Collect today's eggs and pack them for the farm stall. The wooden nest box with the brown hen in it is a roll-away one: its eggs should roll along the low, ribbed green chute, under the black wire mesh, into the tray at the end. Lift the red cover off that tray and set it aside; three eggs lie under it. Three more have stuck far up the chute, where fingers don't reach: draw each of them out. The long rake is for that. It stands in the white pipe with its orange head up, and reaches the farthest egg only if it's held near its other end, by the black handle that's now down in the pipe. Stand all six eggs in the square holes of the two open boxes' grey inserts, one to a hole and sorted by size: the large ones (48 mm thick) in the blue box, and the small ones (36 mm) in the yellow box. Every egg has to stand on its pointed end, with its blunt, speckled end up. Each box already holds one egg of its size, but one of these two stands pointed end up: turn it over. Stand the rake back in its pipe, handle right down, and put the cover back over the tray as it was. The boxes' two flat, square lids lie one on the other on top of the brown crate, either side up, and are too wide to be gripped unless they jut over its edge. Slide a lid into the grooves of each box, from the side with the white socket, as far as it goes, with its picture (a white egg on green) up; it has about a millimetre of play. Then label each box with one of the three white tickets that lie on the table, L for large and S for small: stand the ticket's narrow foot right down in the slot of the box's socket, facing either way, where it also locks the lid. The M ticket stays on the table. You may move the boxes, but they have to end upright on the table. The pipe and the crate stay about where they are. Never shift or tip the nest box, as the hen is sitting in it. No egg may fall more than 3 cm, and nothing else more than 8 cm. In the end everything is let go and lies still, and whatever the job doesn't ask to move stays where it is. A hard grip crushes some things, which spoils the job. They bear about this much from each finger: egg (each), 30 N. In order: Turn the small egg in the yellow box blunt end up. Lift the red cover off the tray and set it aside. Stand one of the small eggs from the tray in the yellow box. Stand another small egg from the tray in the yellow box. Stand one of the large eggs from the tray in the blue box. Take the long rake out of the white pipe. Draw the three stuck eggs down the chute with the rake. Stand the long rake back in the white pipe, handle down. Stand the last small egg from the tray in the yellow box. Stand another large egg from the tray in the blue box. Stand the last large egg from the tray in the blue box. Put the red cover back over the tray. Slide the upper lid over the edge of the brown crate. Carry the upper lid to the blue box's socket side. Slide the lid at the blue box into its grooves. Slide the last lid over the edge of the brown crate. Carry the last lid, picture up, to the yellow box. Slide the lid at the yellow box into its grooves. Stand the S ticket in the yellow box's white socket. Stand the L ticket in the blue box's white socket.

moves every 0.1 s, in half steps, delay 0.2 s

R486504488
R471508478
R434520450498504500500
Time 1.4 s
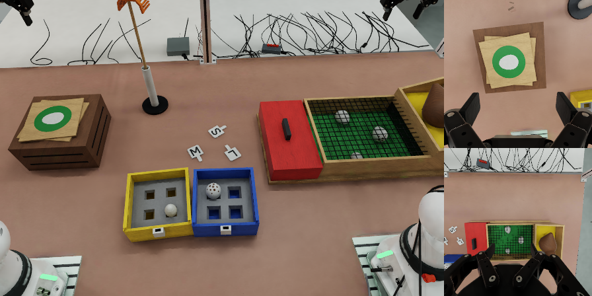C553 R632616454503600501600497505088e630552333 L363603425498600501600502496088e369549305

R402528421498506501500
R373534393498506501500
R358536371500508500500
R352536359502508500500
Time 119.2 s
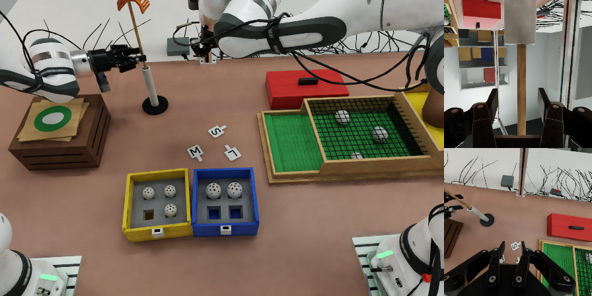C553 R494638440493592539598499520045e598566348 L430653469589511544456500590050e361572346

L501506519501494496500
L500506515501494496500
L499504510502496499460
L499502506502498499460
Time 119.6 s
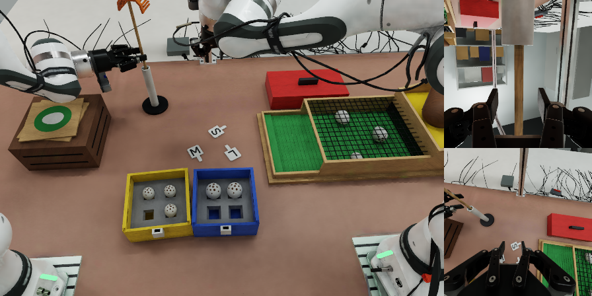C553 R494638440493592539598499520045e598566348 L431653470588510545454502589050e361573347

L500500502502500500460
L498498500502500500464
L498496500502500500479
L496498499500500500489
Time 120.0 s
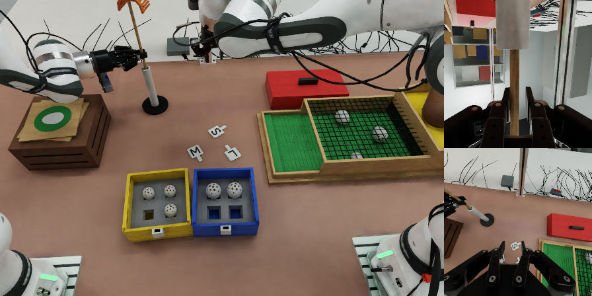C553 R494638440493592539598499520045e598566348 L431654471588510546453501588011e361574347

L496498499500500500490
L496498499500500500490
L496498499
L496498499
L496498499
L496498499
L496498499
L496498499
L496492499
L497486497
L497470497
L499452496
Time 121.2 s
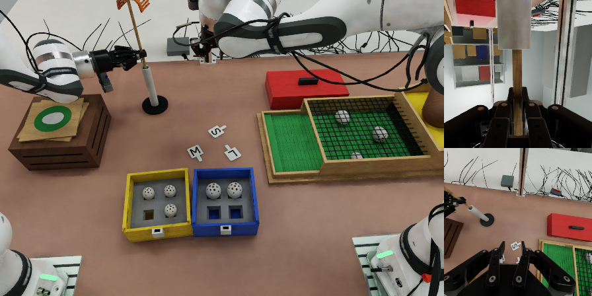C553 R494638440493592539598499520045e598566348 L430654471588509547453501588011e360574347

L499424496
L500400494
L502378492
L503366488
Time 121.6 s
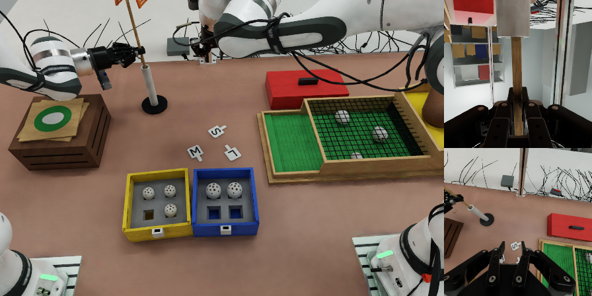C553 R494638440493592539598499520045e598566348 L430648472588508547453500588010e361571345

L504362485
L503364482495502503490
L501368482495502505490
L500370484495502505490
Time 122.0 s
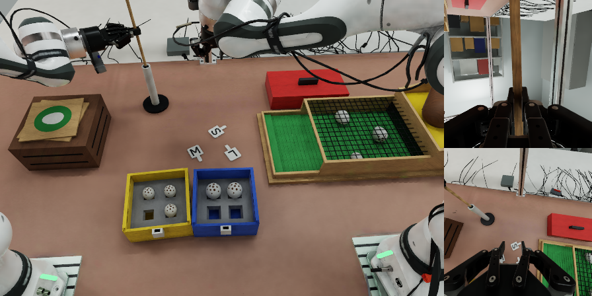C553 R494638440493592539598499520045e598566348 L430625473588506548452500588011e363564337

L502374484495502505490
L504376485495504505490
L506386485495504505490
L505394487493502504490
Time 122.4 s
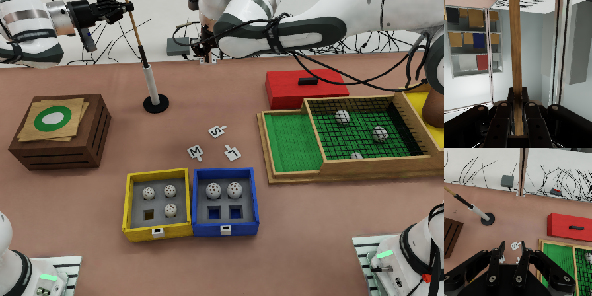C553 R494638440493592539598499520045e598566348 L429605473588506548452499588010e365559330

L505420487493502504490
L505442489493502504490
L507472489493502504490
L507490489493502504490
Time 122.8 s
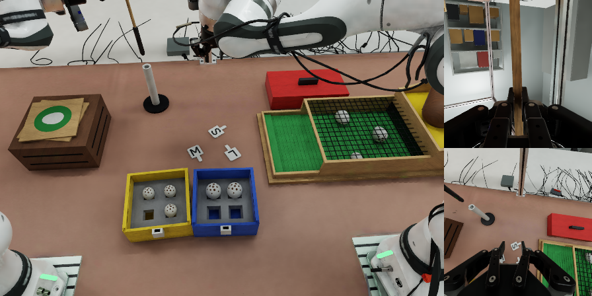C553 R494638440493592539598499520045e598566348 L429592472588507547453499588010e366557326

L507500489493502504490
L507502489493502502490
L507502489493502502490
L507502489493502502490
L506500491495502503490
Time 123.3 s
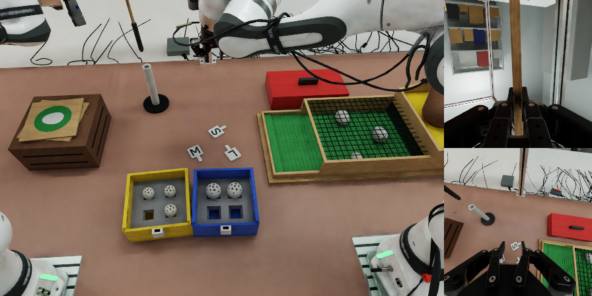C553 R494638440493592539598499520045e598566348 L429591472588507547453500588010e367557325

L506498491
L506496493
L505498495
L503502497
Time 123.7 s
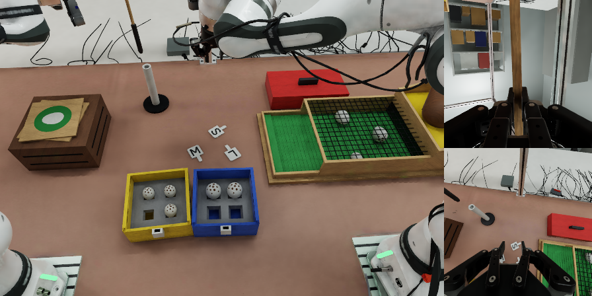C553 R494638440493592539598499520045e598566348 L430590471588509546453501588011e367556325

L500504498
L498506500
L496506499
L498506500
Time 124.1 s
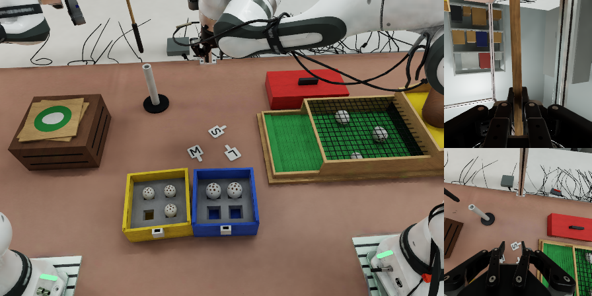C553 R494638440493592539598499520045e598566348 L430590471588509546453501588011e367556325

L498504500
hold
hold
L516508502494496500490
L534516505489494501490
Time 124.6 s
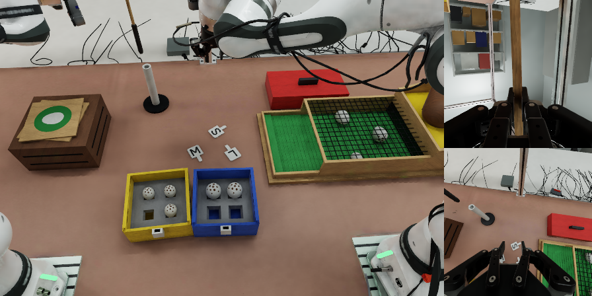C553 R494638440493592539598499520045e598566348 L430591471588509546453501588011e367556325

L576536509477484500490
L610550514467478500490
L646566519455472497490
L667576524450468493490
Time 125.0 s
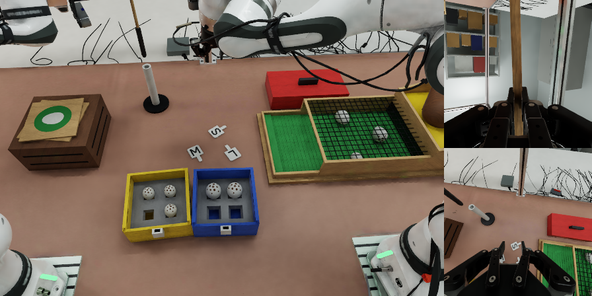C553 R494638440493592539598499520045e598566348 L440597472583518553445511583010e372557325

L675584533446464492490
L678588548446464492490
L667582559449466491490
L646576568455468489490
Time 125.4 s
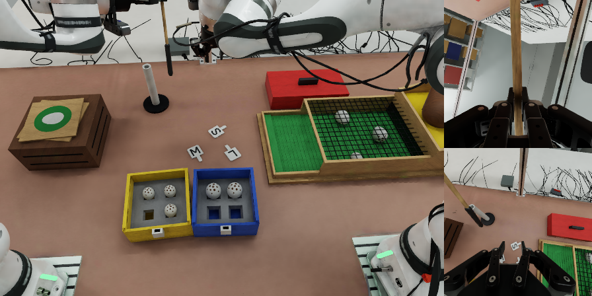C553 R494638440493592539598499520045e598566348 L463608470573534559432529567010e380559328

L599560565470476488490
L571550560480482491490
L553538551483486494490
L535524540489490495490
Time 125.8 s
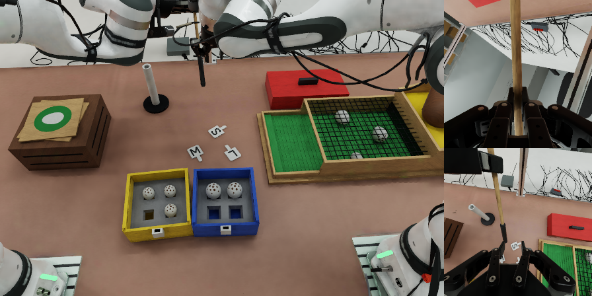C553 R494638440493592539598499520045e598566348 L483617475565544562424543549010e392567336

L523516531493494494490
L516512525
L509514523
L507516522
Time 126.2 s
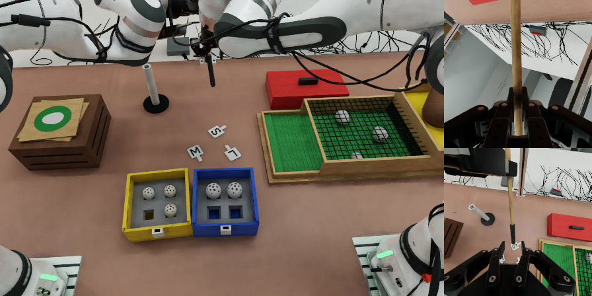C553 R494638440493592539598499520045e598566348 L486618477564546562423545546010e396570338

L509516521
L510516519
L509512515
L506504508
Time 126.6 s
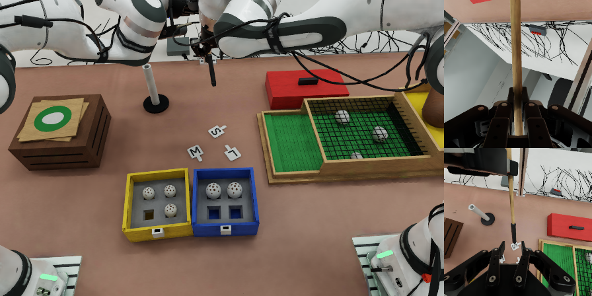C553 R494638440493592539598499520045e598566348 L486619479564545562423546545010e396571339

L504498501
L503494497
L501494494
L500498494
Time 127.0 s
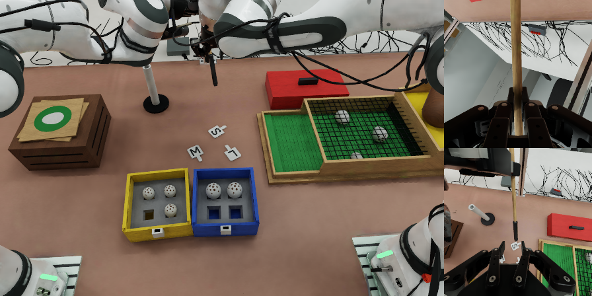C553 R494638440493592539598499520045e598566348 L487620481564545563424546545010e397573341

L498500493
L497500495
L497500495
L495500495
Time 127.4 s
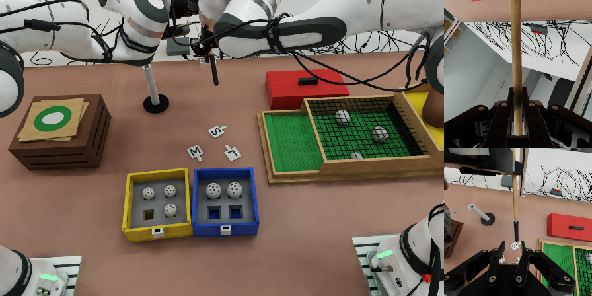C553 R494638440493592539598499520045e598567349 L487620480564545562424547545010e397573341

L495500495
L495500495
R501508504 L495500495
R500518508 L497500495
R500540516 L497500495
R497560526 L497500495
R497574534500498498500 L497500495
R498580539 L497502495
R499570537 L497502495
R497558536505498497500
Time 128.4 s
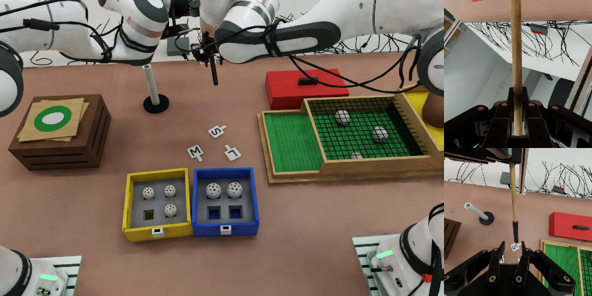C553 R493649443492593537598500520045e597569351 L487620480564545562424547545010e397573341

R496544532507498498500
R496536530507498498500
R495530528507500498500
R495528528507500498500
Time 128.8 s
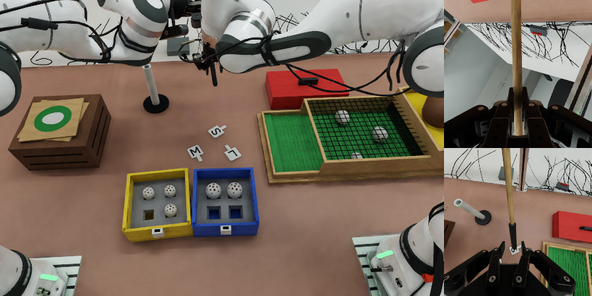C553 R493656446492593536598500521045e596572354 L487620479564545562424547545010e397572340

R494522525507500498500
R494516523507500498500
R493508521507502498500
R493502519507502498500
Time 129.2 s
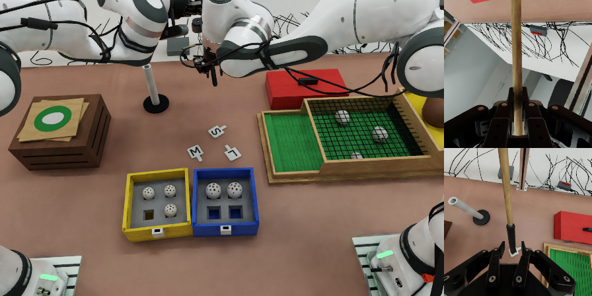C553 R493660447492593536598500522045e595574356 L487620479564545562424547545010e397572340

R494500517507502498500
R494500517507502498500
R494500515507502498500
R495502513
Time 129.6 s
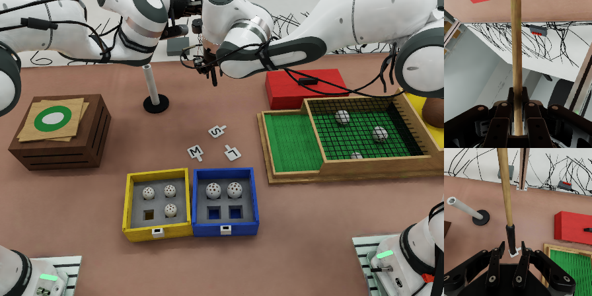C553 R493660449493592537598499522045e594574356 L487620479564545562424547545010e397572340

R494502507502502499460
R497502503502502499460
R500500502500500498460
R504498499500500500473
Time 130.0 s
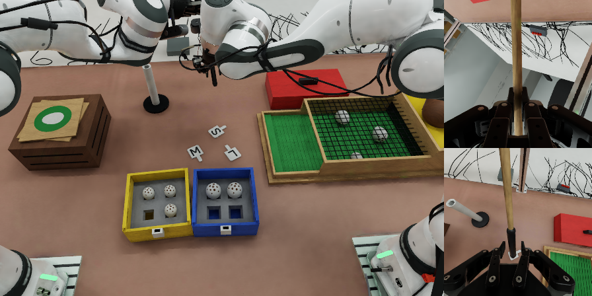C553 R492660450493592539598498521027e594575356 L487620479564545562424547545010e396572340

R504498499500500500483
R504498499498500500483
R504498499498500500483
R505498497
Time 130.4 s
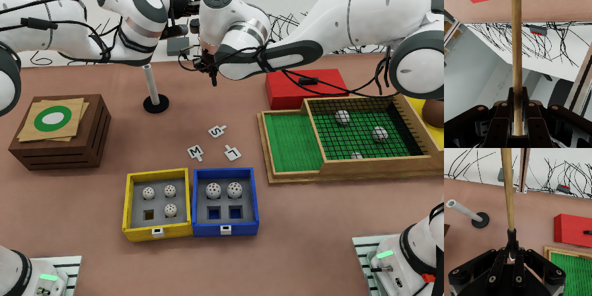C553 R492660450493592539598498521017e593576357 L487620479564545562424547545010e396572340

R504498499
R504498499
R504498499
R504498499
R504498499
R502498499
R502498499
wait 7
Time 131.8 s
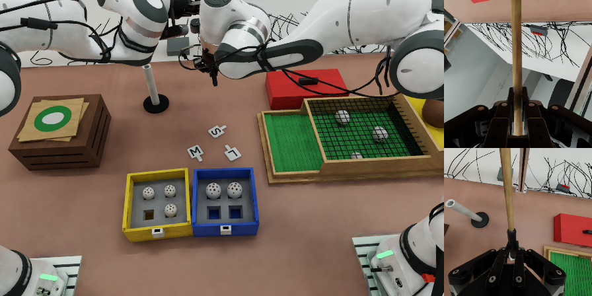C553 R492660450493592539598498521017e593576357 L487620479564545562424547545010e397572340

hold
L500502502502500500540
L500502502502500500540
L500502502502500500540
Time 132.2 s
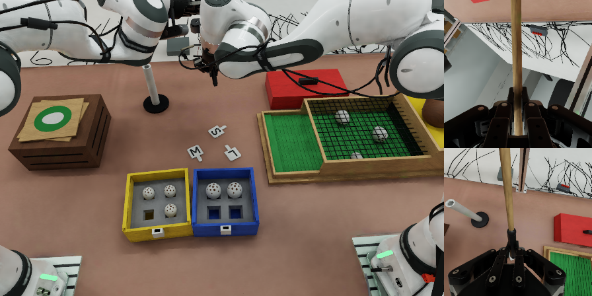C553 R493660450493592538598498521017e594576357 L487620479564545562424547545010e396572340

L500502502500500500530
R495498495 L502502500500500500518
R496498493 L502502500500500500506
R496500493
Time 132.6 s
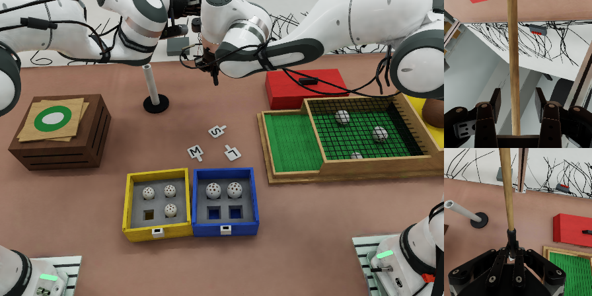C553 R493660451493592538598498521017e594576357 L486620480564545562424546545050e396572340

R497500495
hold
hold
hold
